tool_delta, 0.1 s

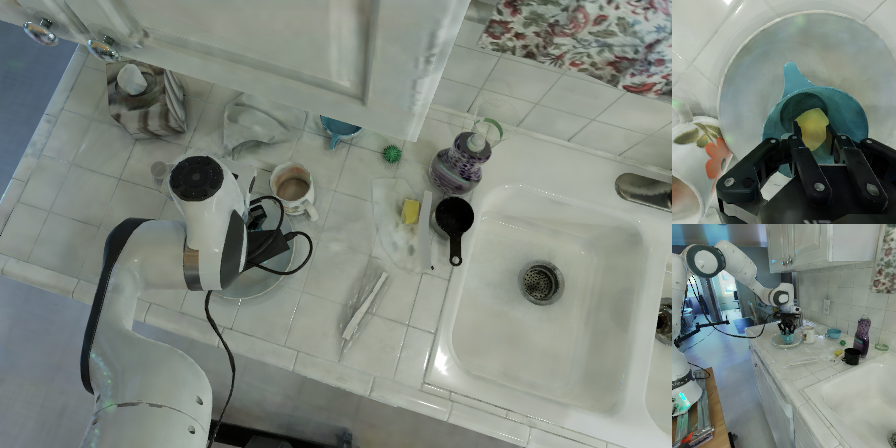R -192 930 187, -4 100 -2, -89 -4 -46, 30. Camera 1191, 0 97 22, 100 0 0

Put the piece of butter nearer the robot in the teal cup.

R504497504504500503499
